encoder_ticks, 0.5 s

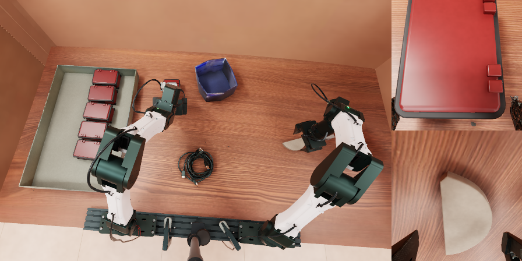R joints -24 124 93 -65 -8 45, 357 -393 38, -4 16 -99, -95 -33 -1, 70. L joints -16 119 71 -4 -12 -15, 494 144 32, 63 3 -78, 5 -100 -1, 91. Camera 74 20 893, 33 1 -94, 7 -100 1
1776,3457,3105,1310,1962,2563,70,1862,3406,2860,1999,1914,1882,91

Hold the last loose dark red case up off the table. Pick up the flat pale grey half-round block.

1774,3475,3070,1340,1959,2560,70,1865,3436,2863,2022,1916,1881,91
